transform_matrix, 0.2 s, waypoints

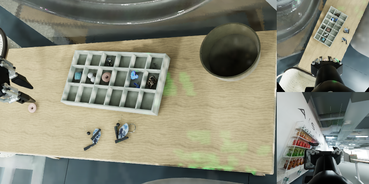R -10 -888 925, 28 -86 44, -96 -25 11, 98. L 348 424 279, 0 0 -100, -89 -45 0, 34. Camera 151 -185 933, 27 45 -85, 16 -89 -42
right matrix: -0.016 -0.961 0.275 -0.010 0.453 -0.252 -0.855 -0.888 0.891 0.111 0.439 0.925; gripper: 0.098
left matrix: 0.452 -0.892 -0.002 0.348 -0.892 -0.452 -0.003 0.424 0.002 0.003 -1.000 0.279; gripper: 0.034

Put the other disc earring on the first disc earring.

left matrix: 0.453 -0.891 0.001 0.341 -0.891 -0.453 -0.005 0.437 0.005 0.001 -1.000 0.274
